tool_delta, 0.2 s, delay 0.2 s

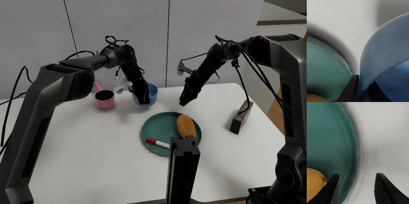R 119 486 645, -50 86 -10, 13 19 97, 33. L -28 480 638, 32 94 12, -12 -9 99, 4. Camera 563, 0 61 79, 100 0 0

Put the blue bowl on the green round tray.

R500500500500500500499 L497491499500500502496
